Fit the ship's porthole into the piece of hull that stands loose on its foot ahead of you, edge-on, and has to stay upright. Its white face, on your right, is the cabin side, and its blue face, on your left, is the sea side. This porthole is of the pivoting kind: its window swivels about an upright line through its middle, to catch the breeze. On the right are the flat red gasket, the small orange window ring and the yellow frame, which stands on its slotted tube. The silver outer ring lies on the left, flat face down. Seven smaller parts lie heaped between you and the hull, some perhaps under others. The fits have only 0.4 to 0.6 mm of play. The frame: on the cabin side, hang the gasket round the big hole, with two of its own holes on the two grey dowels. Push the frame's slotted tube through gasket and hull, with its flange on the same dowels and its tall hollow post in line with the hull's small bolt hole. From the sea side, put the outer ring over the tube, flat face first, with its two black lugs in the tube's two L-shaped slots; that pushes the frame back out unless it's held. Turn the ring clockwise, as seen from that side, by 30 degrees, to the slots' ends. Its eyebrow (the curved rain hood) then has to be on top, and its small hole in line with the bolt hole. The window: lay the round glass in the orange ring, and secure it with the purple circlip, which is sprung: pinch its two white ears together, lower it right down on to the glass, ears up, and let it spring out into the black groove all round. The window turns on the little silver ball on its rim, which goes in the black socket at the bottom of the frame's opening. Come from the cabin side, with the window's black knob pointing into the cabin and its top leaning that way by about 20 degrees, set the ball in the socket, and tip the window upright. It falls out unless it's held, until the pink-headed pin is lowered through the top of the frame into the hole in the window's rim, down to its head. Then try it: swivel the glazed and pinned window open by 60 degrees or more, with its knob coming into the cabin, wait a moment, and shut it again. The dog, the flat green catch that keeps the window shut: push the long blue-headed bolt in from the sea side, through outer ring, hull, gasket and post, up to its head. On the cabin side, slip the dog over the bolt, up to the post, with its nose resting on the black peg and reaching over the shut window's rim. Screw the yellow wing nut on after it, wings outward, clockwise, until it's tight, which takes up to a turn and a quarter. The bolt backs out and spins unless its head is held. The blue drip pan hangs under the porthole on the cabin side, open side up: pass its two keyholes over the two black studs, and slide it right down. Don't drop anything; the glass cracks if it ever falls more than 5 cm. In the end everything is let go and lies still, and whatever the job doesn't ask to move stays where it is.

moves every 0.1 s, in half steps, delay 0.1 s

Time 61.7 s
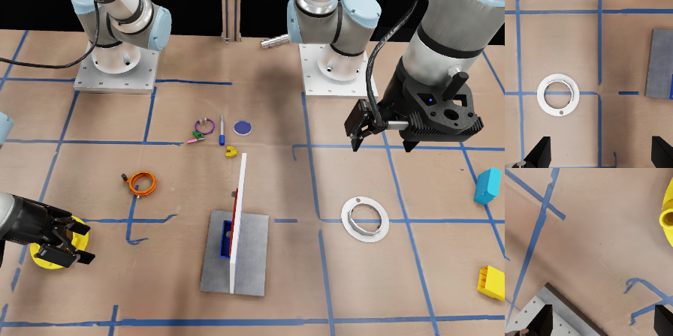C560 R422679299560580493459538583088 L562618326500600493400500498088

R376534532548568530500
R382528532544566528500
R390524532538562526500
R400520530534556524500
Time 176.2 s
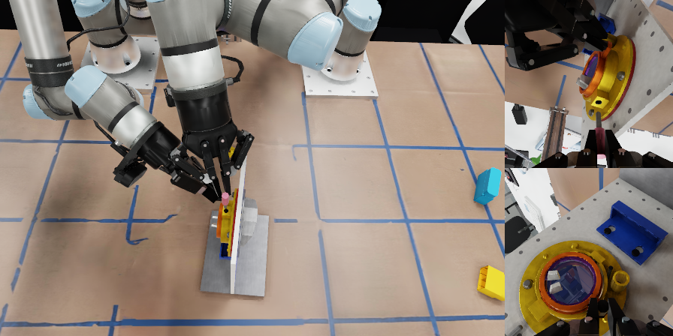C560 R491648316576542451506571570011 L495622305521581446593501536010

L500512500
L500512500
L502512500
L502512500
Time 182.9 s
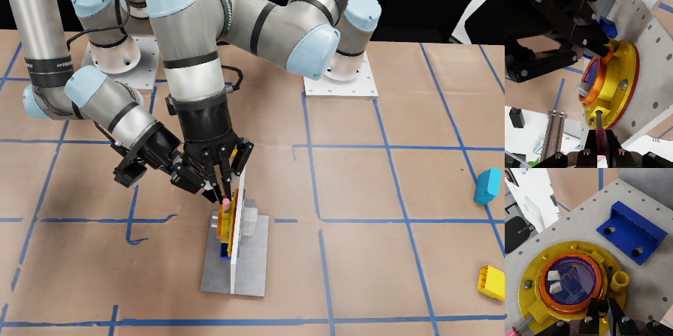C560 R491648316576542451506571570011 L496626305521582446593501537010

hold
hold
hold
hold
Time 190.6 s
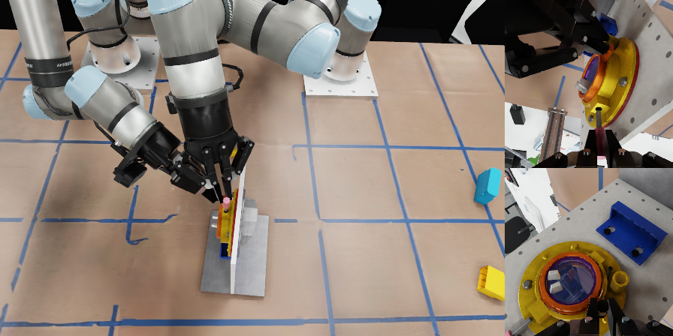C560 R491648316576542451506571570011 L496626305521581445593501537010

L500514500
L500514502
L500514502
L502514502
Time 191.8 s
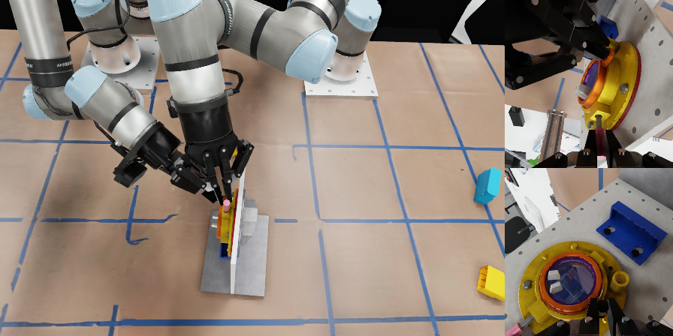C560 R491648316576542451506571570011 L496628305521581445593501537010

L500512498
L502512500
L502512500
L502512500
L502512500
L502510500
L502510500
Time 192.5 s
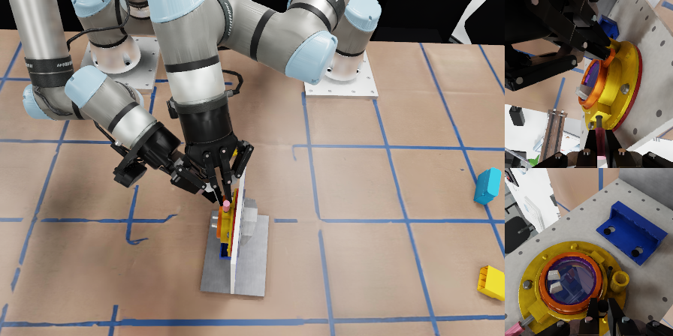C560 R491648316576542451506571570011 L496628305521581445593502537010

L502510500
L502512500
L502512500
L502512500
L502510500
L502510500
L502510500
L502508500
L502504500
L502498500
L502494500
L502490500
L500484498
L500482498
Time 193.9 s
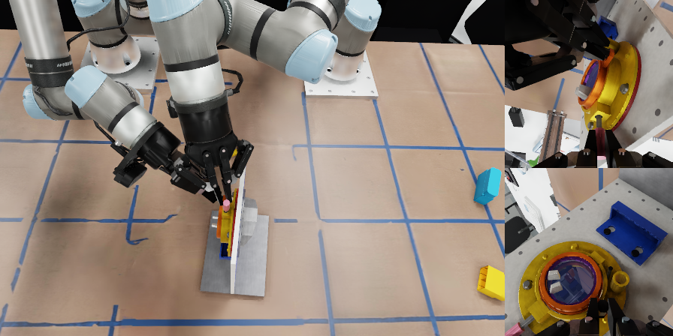C560 R491648316576542451506571570011 L496628305521581446593501537010

L500484500
L502488500
L502492500
L502496500
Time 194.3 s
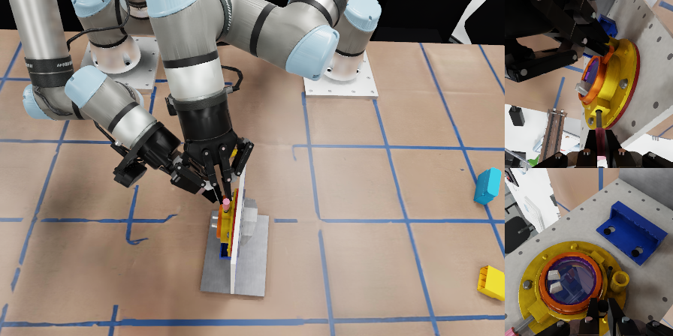C560 R491648316576542451506571570011 L496626305521581446593501537010

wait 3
L502496500
L502496500
L500496498
L500498496
L498502498
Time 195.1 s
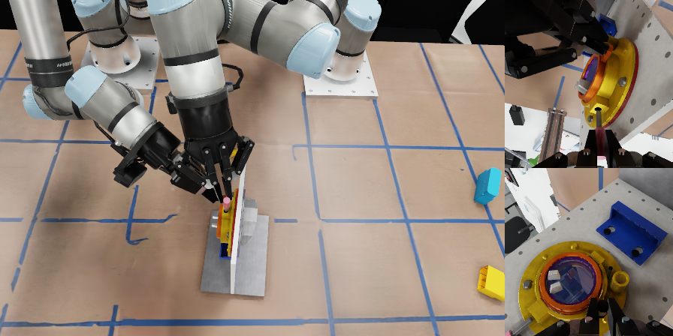C560 R491648316576542451506571570011 L496625305521581446593501537010

L498504500
L500508502
L502510502
L502510500
L502512500
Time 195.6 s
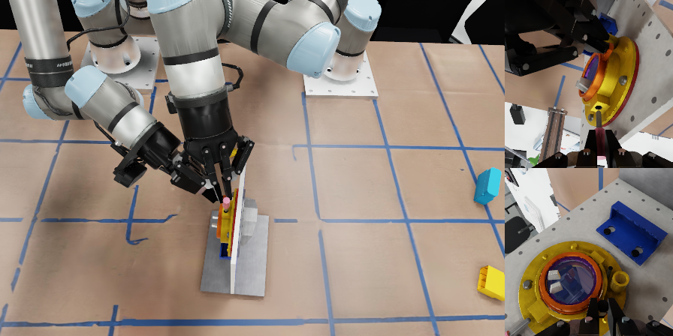C560 R491648316576542451506571570011 L496625305521581445593501537010

L500512498
L498512498
L498514500
L500516500
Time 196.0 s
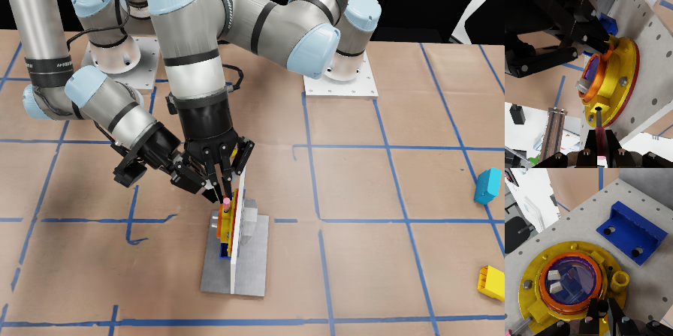C560 R491648316576542451506571570011 L496626305521581445593501537010

L500516502
L500516504
L500516502
L500516502
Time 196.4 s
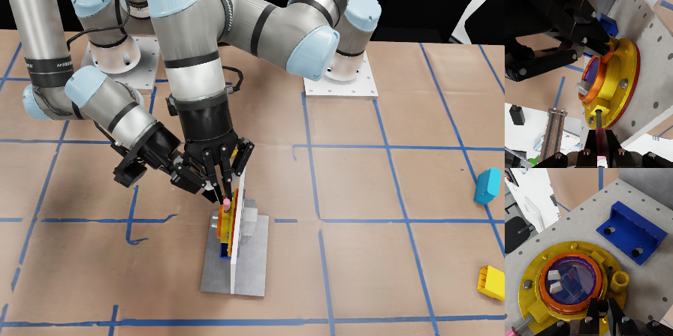C560 R491648316576542451506571570011 L496627305521581445593501537010

L502516500
L502516500
L502514500
L502514500
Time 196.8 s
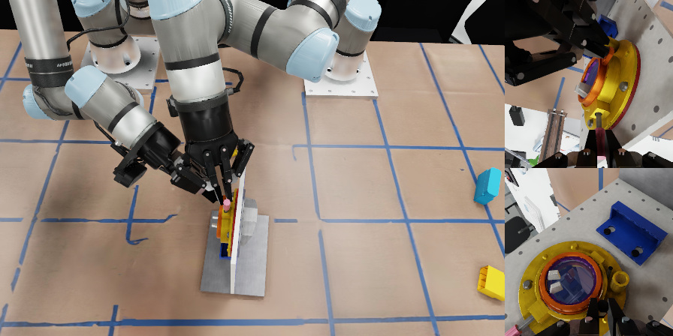C560 R491648316576542451506571570011 L496628305521581445593501537010

L500516500
L500516500
L500514500
L500512500
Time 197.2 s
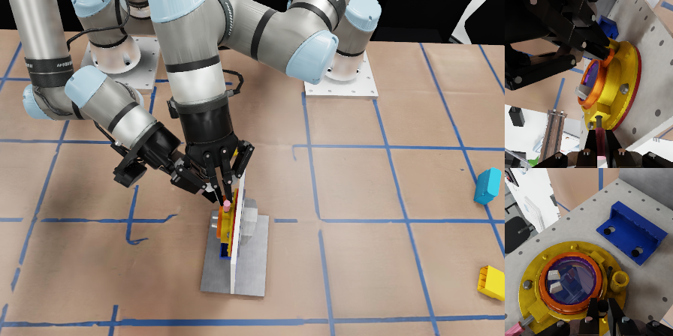C560 R491648316576542451506571570011 L496628305521581445593502537010

L500512500
L500510502
L500510502
L500510502
L500510502
L500510502
L500510502
L500510502
L500510502
L500510502
L500510502
L500510502
L500510502
L500508502
L500504502
L500498502
L500494502
L500488502
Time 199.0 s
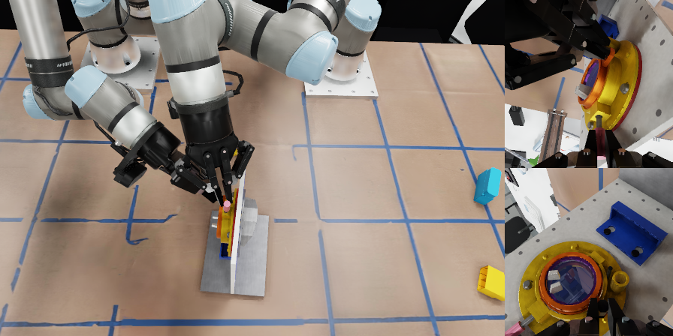C560 R491648316576542451506571570011 L496628305521581445593501537010

L498484500
L498480500
L498480498
L500484500
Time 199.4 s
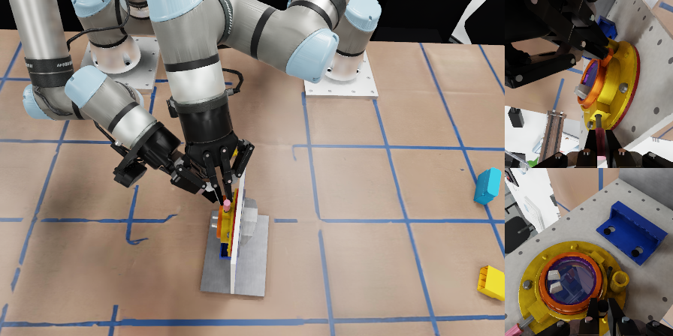C560 R491648316576542451506571570011 L496628305521581446593501537010

L500488500
L500490500
L500490500
L500492500
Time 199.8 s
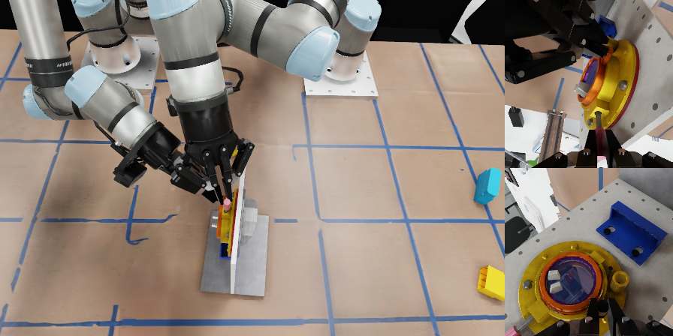C560 R491648316576542451506571570011 L496627305521581446593501537010

L500492500
L500494500
hold
hold
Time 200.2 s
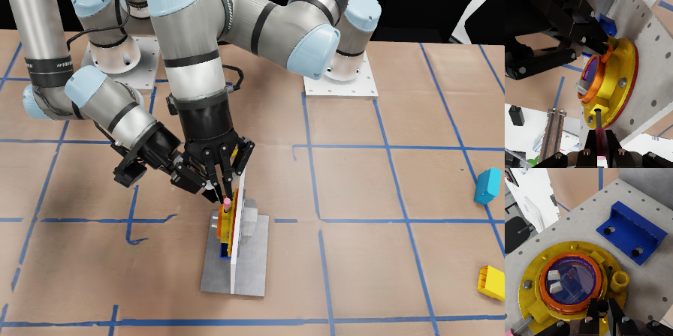C560 R491648316576542451506571570011 L496626305521581446593501537010

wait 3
L498502504494500496491
L496500506488500492491
L496502506488500492491
L496506506492500494491
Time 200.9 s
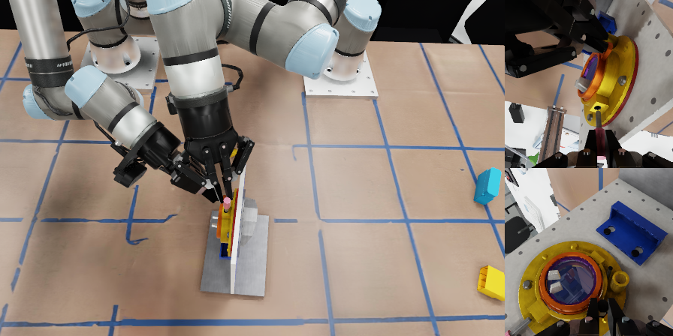C560 R491648316576542451506571570011 L496625305523579443593500538010

L498508504496500496491
L498510504
L498510504
L500512502
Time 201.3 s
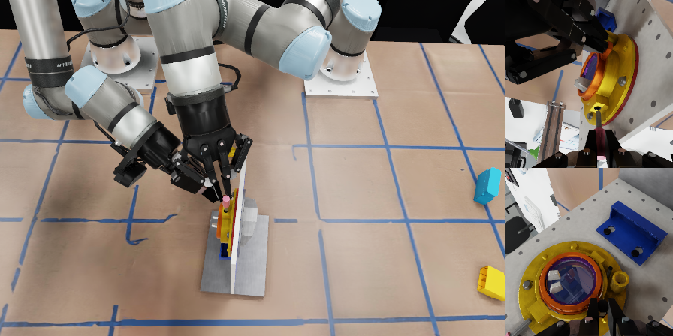C560 R491648316576542451506571570011 L496625305524578442593500538010

L500514502
L500514500
L500516500
L498516500
L498514500
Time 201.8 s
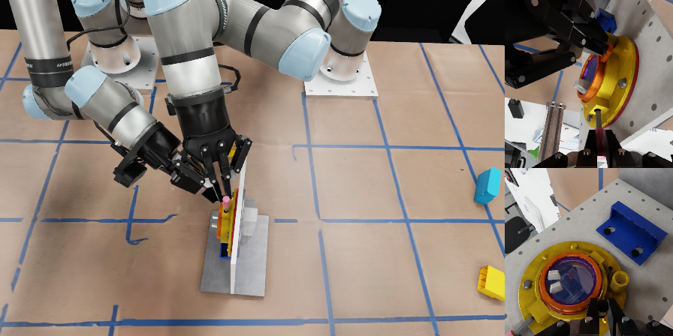C560 R491648316576542451506571570011 L496626305524578442593500538010

L498514500
L500514502
L500514502
L500514502
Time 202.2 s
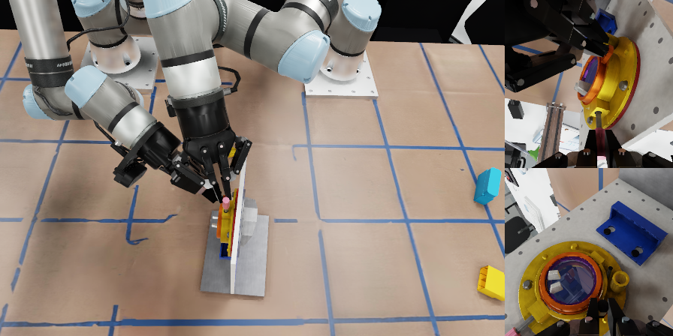C560 R491648316576542451506571570011 L496627305524578442593500538010

L500516502
L500516502
L500516500
L500516500
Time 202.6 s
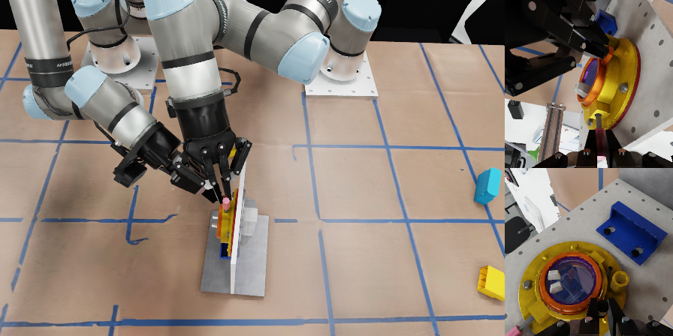C560 R491648316576542451506571570011 L496628305524578441593500538010

L500514500
L500514500
L500514502
L500512502
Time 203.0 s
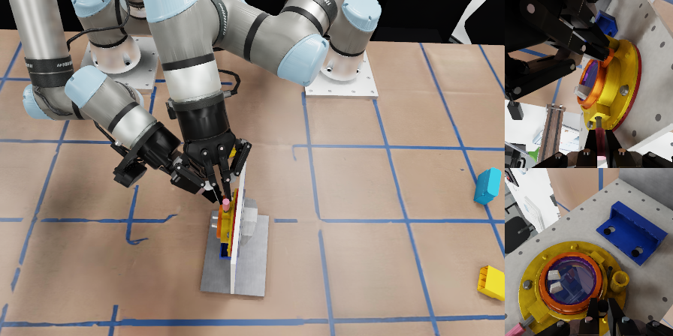C560 R491648316576542451506571570011 L496629305524578442593500538010

L500510502
L500510502
L500508502
L500508500
L500506500
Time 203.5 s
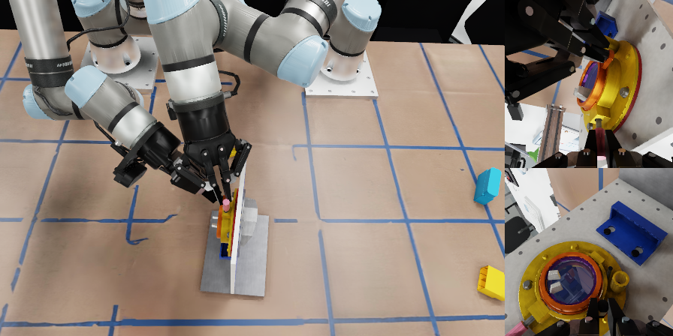C560 R491648316576542451506571570011 L496629305524578442593500538010

L500504500
hold
hold
hold
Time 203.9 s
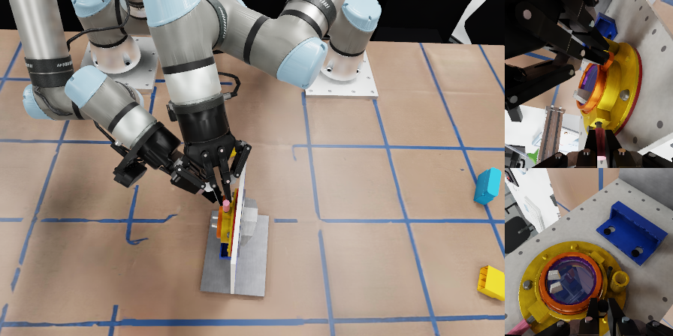C560 R491648316576542451506571570011 L496631305524578442593499538010

hold
L500500500
L500502500
hold
L500504500
L500504500
R502500500 L500506500
R500500500 L500506500
L500506500
L500506500
L500506500
L500504500
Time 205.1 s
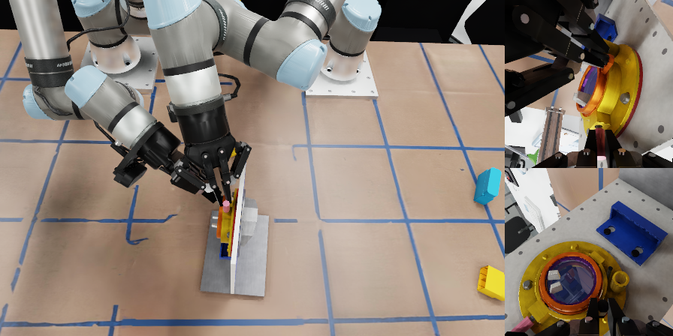C560 R491648316576542451506571570011 L496631306524578442593499538010

R502500500 L500504500
L500506500
R500502500 L500506500
L500506500
R498500500 L500506500
L500504500
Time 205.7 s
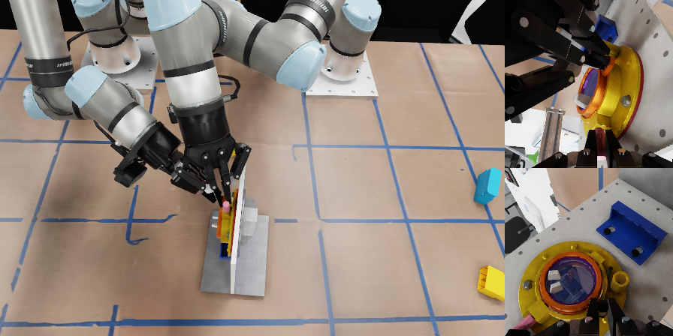C560 R491648316576542451506571570011 L496632306524578442593499538010

R500500500 L500504500
hold
hold
hold
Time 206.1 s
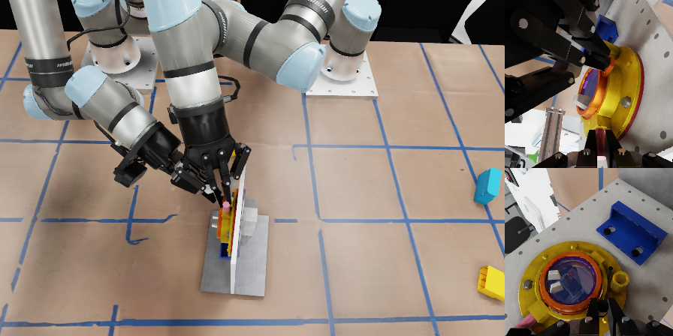C560 R491648316576542451506571570011 L496632305524578442593500538010

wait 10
L500504500500500500514
L500502500500500500510
L500502500500500500510
L500502500500500500510
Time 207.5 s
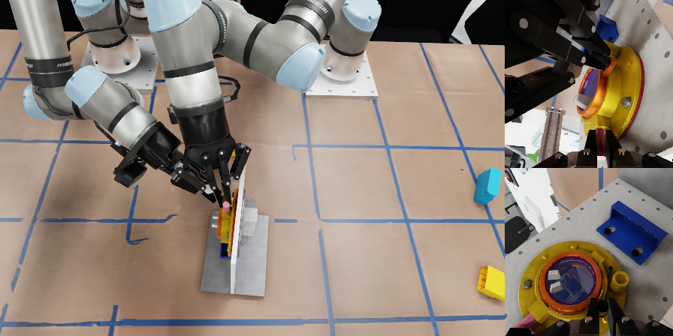C560 R491648316576542451506571570011 L496632305524578442593500538012

L500502500500500500507
hold
L500488504
L498476508
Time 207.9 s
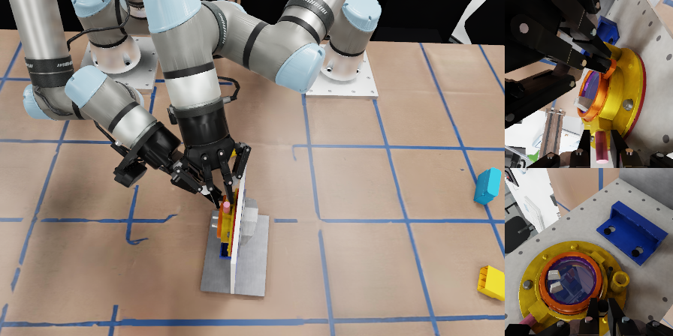C560 R491648316576542451506571570011 L495633306524578442593500537020

L496466514
L494456518
L490452518
L490450518
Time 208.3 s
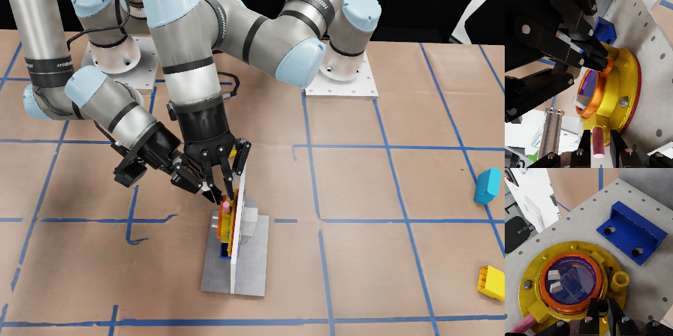C560 R491648316576542451506571570011 L495630307524578442593499538019

L490448518
L490448520
L490446520
L490448520
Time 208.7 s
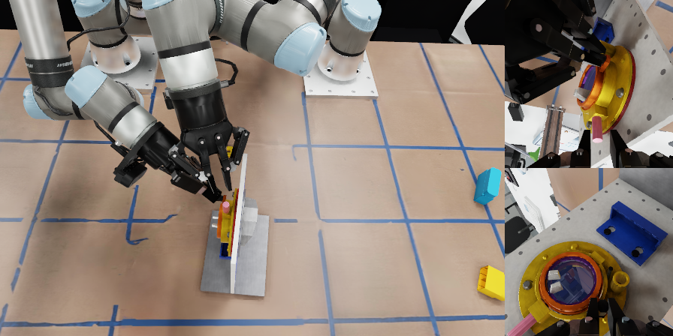C560 R491648316576542451506571570011 L494625310524578442593499538019

L492460514
L494470510
L496480506
L496484502
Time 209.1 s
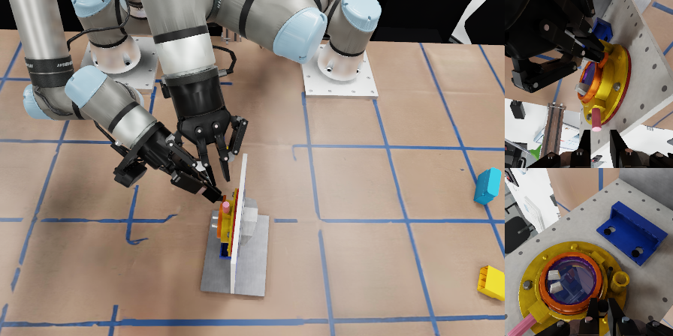C560 R491648316576542451506571570011 L494622311524578442593499538019

L498488502
L498490500
L498492500
hold
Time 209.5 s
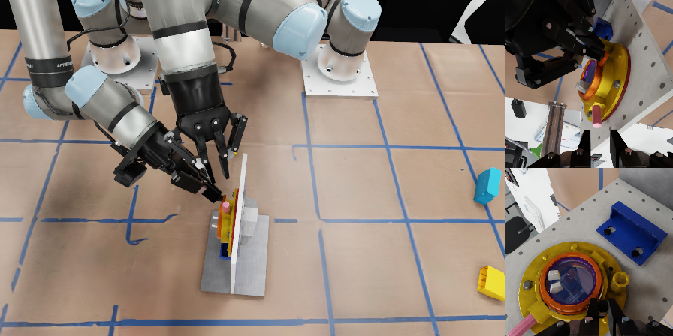C560 R491648316576542451506571570011 L493620311524578442593500538019

hold
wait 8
L496510546508506502500
L492526652524518508500
L492546758538528514500
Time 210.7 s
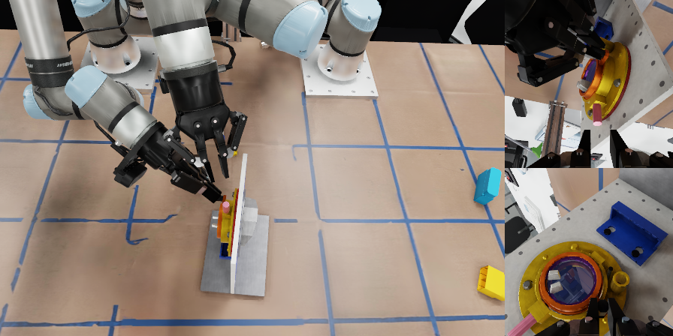C560 R491648316576542451506571570011 L493620314523579443593500537019

L494540738536526512500
L500542736534524512500
L504532664524516508500
L504520606516510506500
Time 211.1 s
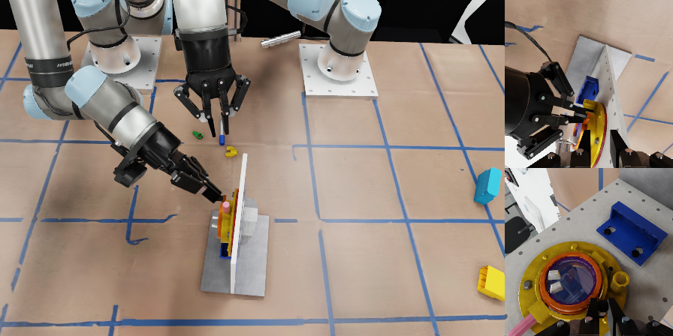C560 R491648316576542451506571570011 L492625343513587453596500526019

L502512560508506502500
L502506530
L500502516
L500500508
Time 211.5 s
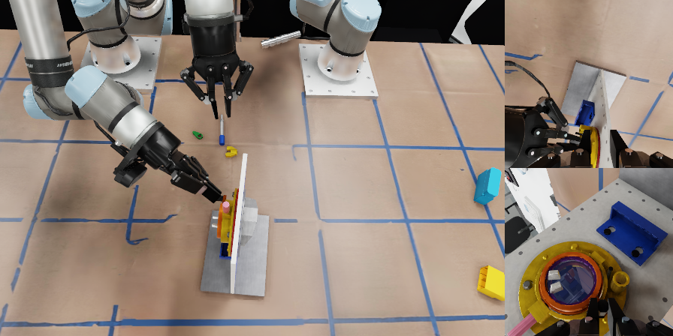C560 R491648316576542451506571570011 L492627350511589456597500524019

L500500504
hold
hold
hold
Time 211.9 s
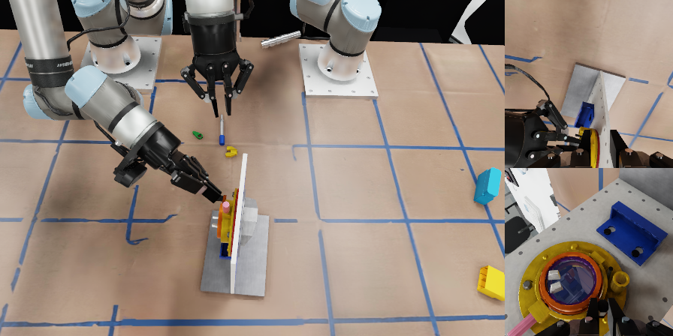C560 R491648316576542451506571570011 L492627351511589456597500524019

L492542512508504502500
L478644556526512504500
L468770622550522506500
L472750614546520504500
L480696594536516504500
L488734640546520506500
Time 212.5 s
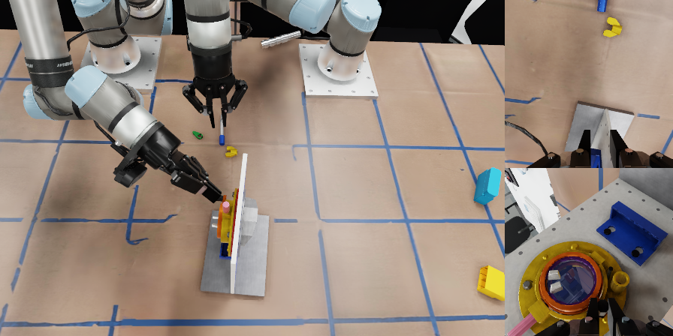C560 R491648316576542451506571570011 L489653362506595471599499516019

L494676612536516504500
L500716660546518508500
L502664626536514506500
L506648624534512506500
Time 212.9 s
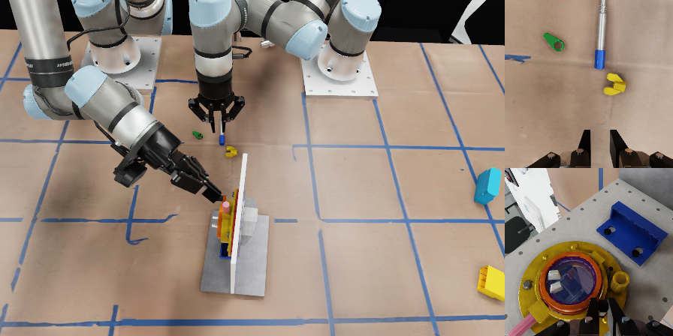C560 R491648316576542451506571570011 L488676377502599487600499509019

L506600586524508504500
L506564556514504502500
L504536532508502502500
L502518516
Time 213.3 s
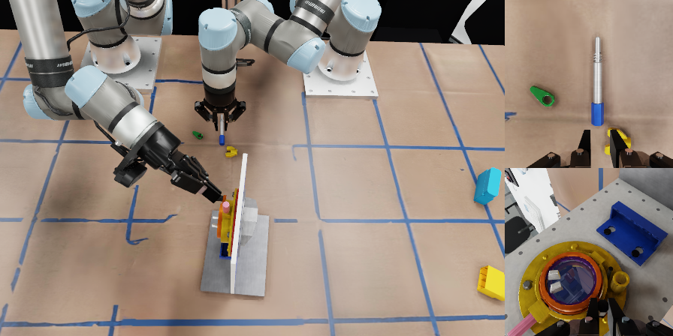C560 R491648316576542451506571570011 L489688387500600496600500505019

L500510508
L500506504
hold
hold
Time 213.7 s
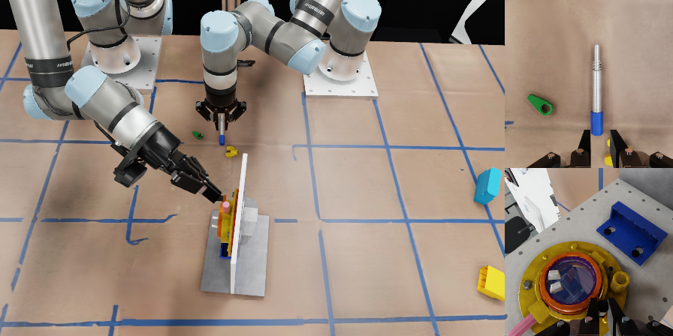C560 R491648316576542451506571570011 L489689388500600496600500505019

hold
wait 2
L500510496500500500507
L500520496500500500507
L500532494500500500510
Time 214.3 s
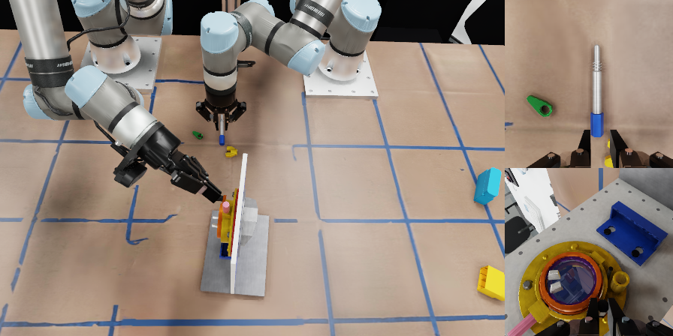C560 R491648316576542451506571570011 L489689388500600496600500505019

L500540494500500500510
L500546494500500500506
L500548494
L500538496
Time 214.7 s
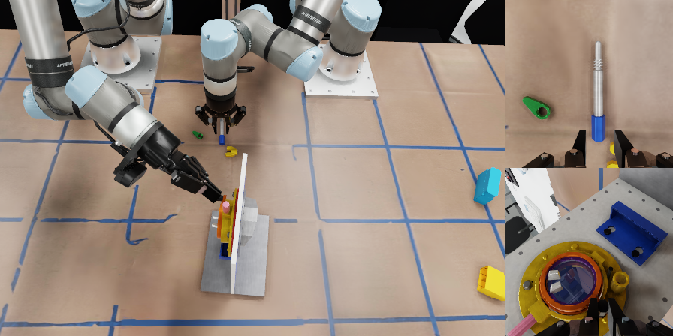C560 R491648316576542451506571570011 L489694387500600496600500505029

L502536496
L502534498
L502530498
L500526498
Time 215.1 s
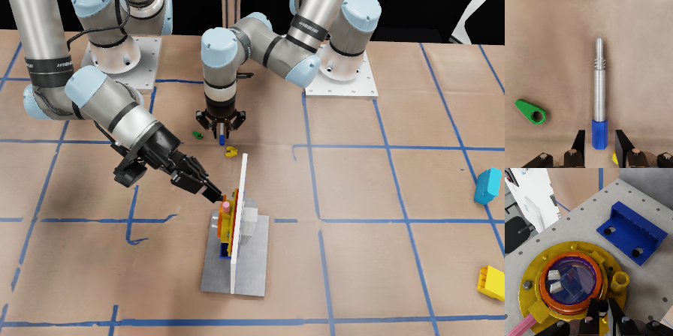C560 R491648316576542451506571570011 L489699387500600496600500505029

L500524498
L500520498
L500518500
L502514500
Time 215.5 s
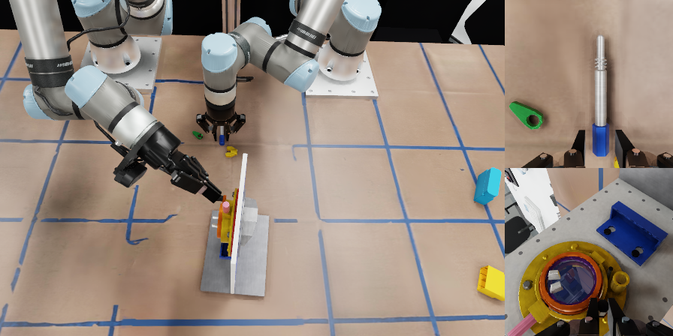C560 R491648316576542451506571570011 L489701387500600496600500505029

L502510500
L502506500
hold
L500500500500498500471
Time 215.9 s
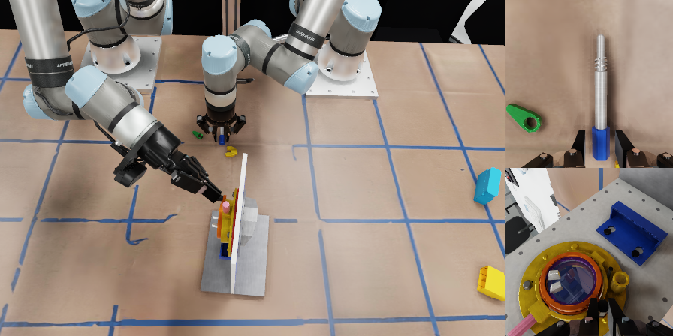C560 R491648316576542451506571570011 L489703387500600496600500505029

L500500500500498500471
L500500500500498500471
hold
L500500500500500500482
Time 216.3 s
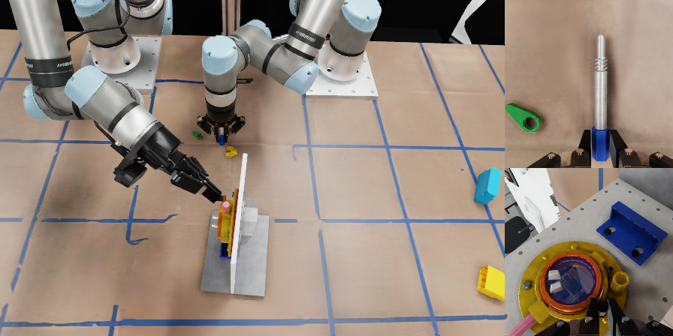C560 R491648316576542451506571570011 L489703387500600496600500506016

L500500500500500500485
L500494500500500500485
L500490500500500500485
L500478500
L500466498
L498456498
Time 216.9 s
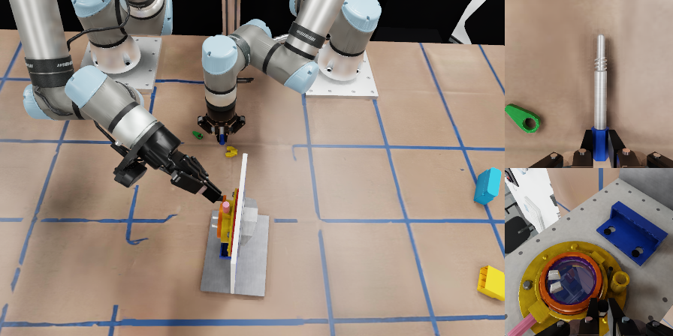C560 R491648316576542451506571570011 L489702387500600497600500506016

L498452496
L498458496
L498468498
L498478498
